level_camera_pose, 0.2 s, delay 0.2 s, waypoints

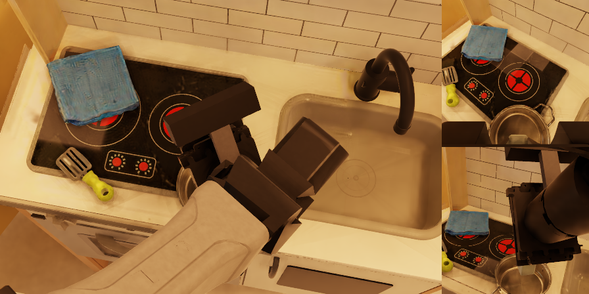R -5 706 220, -33 71 61, 89 2 45, 20. Camera 780, 0 94 35, 100 0 0
R499676305467571561589502545020

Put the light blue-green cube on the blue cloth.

R484677319481572567597502525000
